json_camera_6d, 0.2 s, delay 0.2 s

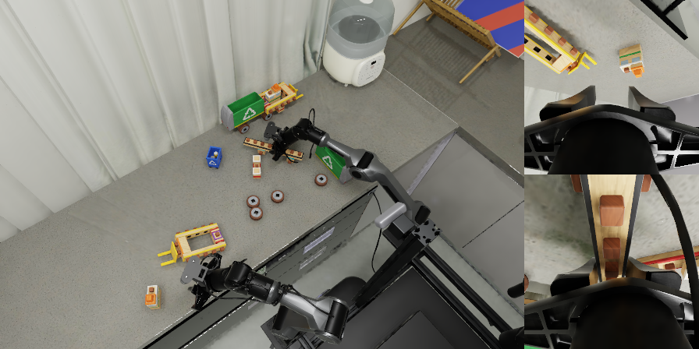R 49 -109 1539, -48 32 81, -32 80 -51, 31. L -196 318 1092, -63 20 75, -33 81 -49, 41. Camera 1302, 0 -52 -85
{"right": {"position": [0.049, -0.109, 1.539], "rotation": [0.817, 0.502, 0.283, -0.317, 0.802, -0.506], "gripper": 0.031}, "left": {"position": [-0.196, 0.318, 1.092], "rotation": [0.704, 0.556, 0.441, -0.328, 0.806, -0.493], "gripper": 0.041}}

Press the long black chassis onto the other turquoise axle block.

{"right": {"position": [0.052, -0.112, 1.541], "rotation": [0.819, 0.501, 0.280, -0.323, 0.805, -0.498], "gripper": 0.000}, "left": {"position": [-0.196, 0.318, 1.092], "rotation": [0.705, 0.555, 0.442, -0.326, 0.807, -0.493], "gripper": 0.041}}
